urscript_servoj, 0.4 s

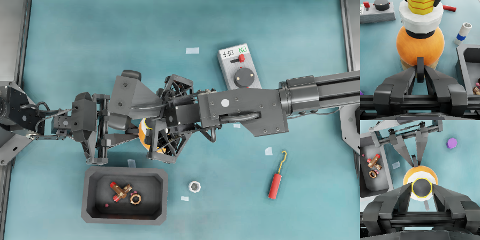R joints 7 21 -10 -12 49 24, -29 74 168, 9 42 -90, 98 -22 0, 31. L joints -10 4 71 -15 -50 3, -32 130 67, 0 -89 -45, -100 -2 4, 10. Camera -151 35 781, 20 -2 -98, 0 -100 2
servoj([0.1227, 0.3675, -0.1717, -0.2056, 0.8568, 0.4204]) # right
rq_move(136) # right
servoj([-0.1828, 0.0626, 1.2413, -0.2551, -0.8649, 0.0523]) # left
rq_move(218) # left

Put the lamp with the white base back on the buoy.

servoj([0.1240, 0.3665, -0.1386, -0.2134, 0.8197, 0.4363]) # right
rq_move(255) # right
rq_move(255) # left
